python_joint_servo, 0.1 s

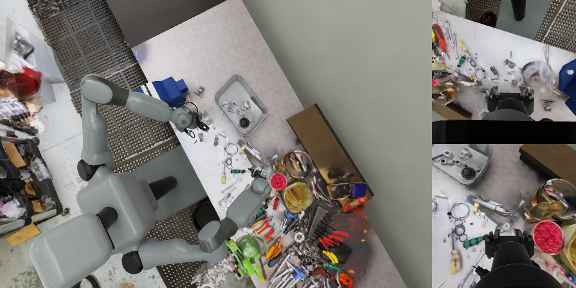R joints -131 -77 45 60 117 -29 -26, 686 -204 54, 25 11 -96, 68 -73 9, 51. L joints 112 50 -61 -105 4 -12 36, 518 211 130, 28 -13 -95, -33 92 -23, 81. Camera 482 -3 1325, 4 6 -100, 88 -47 0
right.servo_j([-2.289, -1.338, 0.784, 1.041, 2.048, -0.507, -0.462])
right.gripper.move(0.051)
left.servo_j([1.957, 0.866, -1.063, -1.824, 0.072, -0.216, 0.626])
left.gripper.move(0.081)

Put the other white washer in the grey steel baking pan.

right.servo_j([-2.304, -1.343, 0.786, 1.027, 2.047, -0.504, -0.464])
left.servo_j([1.957, 0.866, -1.063, -1.825, 0.073, -0.216, 0.627])
left.gripper.move(0.082)
